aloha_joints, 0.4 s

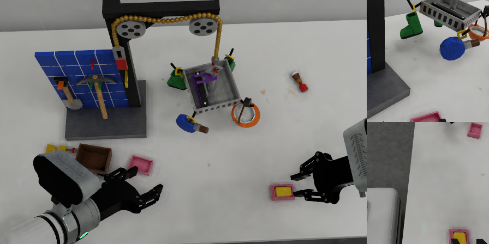R joints 50 71 -1 68 -14 33 -122, 280 -170 62, 1 57 -82, 100 -1 0, 24. L joints -19 -83 -14 -83 99 15 19, 303 115 59, 49 -60 -64, -65 -74 19, 55. Camera 102 53 794, 39 -2 -92, -6 -100 0
[-0.324, -1.455, -0.245, -1.443, 1.731, 0.254, 0.330, 0.89, 0.878, 1.247, -0.014, 1.183, -0.242, 0.581, -2.135, 0.38]

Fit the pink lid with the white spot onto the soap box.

[-0.189, -1.543, -0.230, -1.546, 1.046, 0.486, 1.040, 0.90, 0.878, 1.247, -0.014, 1.183, -0.242, 0.581, -2.135, 0.37]
